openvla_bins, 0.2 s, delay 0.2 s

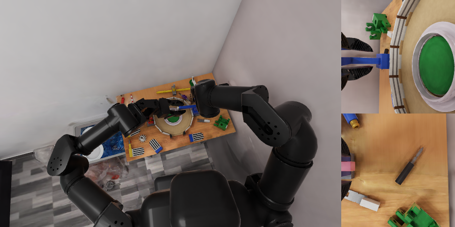R 168 -30 882, 15 29 95, 22 92 -32, 30. L 60 -27 821, 85 -2 53, -22 -92 31, 30. Camera 908, -1 -31 -95

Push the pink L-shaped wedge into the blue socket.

128 128 128 128 128 128 84 128 128 128 128 128 128 84
